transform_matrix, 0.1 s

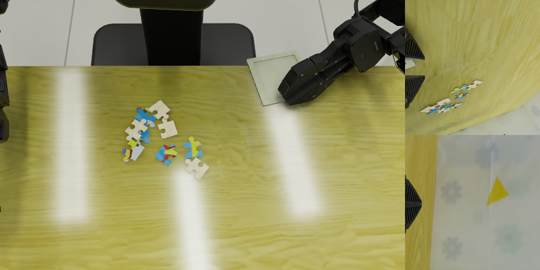R 373 -247 127, 96 10 -27, 11 -99 0, 0. L 112 219 36, 42 -79 -45, -22 -56 80, 19. Camera 450 20 612, -40 5 -91, 3 100 5
right matrix: 0.269 0.110 0.957 0.373 0.033 -0.994 0.105 -0.247 0.963 0.003 -0.271 0.127; gripper: 0.000
left matrix: 0.884 -0.216 0.415 0.112 0.234 -0.564 -0.792 0.219 0.406 0.797 -0.448 0.036; gripper: 0.019

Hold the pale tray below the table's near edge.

right matrix: 0.269 0.111 0.957 0.373 0.034 -0.994 0.106 -0.247 0.963 0.004 -0.271 0.127
left matrix: 0.888 -0.137 0.439 0.073 0.319 -0.505 -0.802 0.240 0.331 0.852 -0.404 0.037; gripper: 0.029
